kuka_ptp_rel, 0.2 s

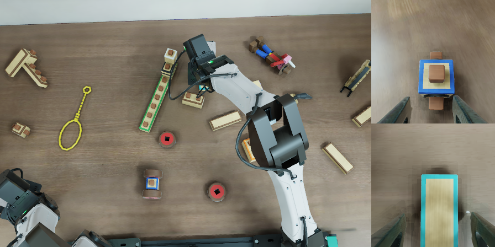R joints 25 136 105 -32 13 24, 522 -45 25, 49 -2 -87, -3 -100 0, 54. L joints 47 74 15 13 -18 -18, 151 499 36, 20 70 -68, 96 -28 -1, 35. Camera 29 31 896, 35 -1 -94, -3 -100 0

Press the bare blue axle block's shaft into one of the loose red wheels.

R: PTP_REL {A1 -0.05, A2 1.37, A3 1.44, A4 -0.37, A5 -0.18, A6 0.03}
R: GRIP(53.6)
L: PTP_REL {A1 0.61, A2 2.65, A3 0.17, A4 2.49, A5 0.37, A6 0.44}
L: GRIP(34.5)
